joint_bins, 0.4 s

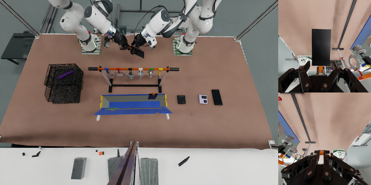R joints 70 -21 -11 -147 34 154 121, 257 -57 318, 1 58 -82, -100 1 0, 17. L joints -72 -5 9 -134 -42 157 -120, 258 -34 302, 0 -58 -81, 100 0 0, 84. Camera 868 27 1050, -31 0 -95, -1 100 0

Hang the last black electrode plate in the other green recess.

127 127 129 128 127 128 129 1 134 107 129 120 148 116 114 245
